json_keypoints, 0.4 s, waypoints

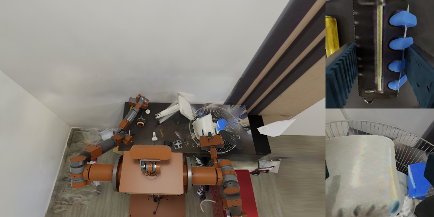R 384 -402 150, 93 -3 -37, 9 -96 28, 88. L 634 196 48, 21 15 -97, -16 -97 -19, 39. Camera -107 -49 1444, 46 1 -89, 3 -100 0
{"right": {"points": [273.0, -398.3, 194.9, 379.7, -349.9, 134.9, 388.9, -453.1, 165.4]}, "left": {"points": [608.3, 177.2, 164.3, 629.0, 167.1, 42.9, 638.6, 224.0, 54.1]}}

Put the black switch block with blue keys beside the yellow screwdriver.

{"right": {"points": [272.8, -397.9, 194.7, 379.7, -349.7, 135.0, 388.8, -452.9, 165.5]}, "left": {"points": [606.3, 178.4, 135.4, 624.6, 158.7, 12.0, 637.7, 234.9, 26.9]}}
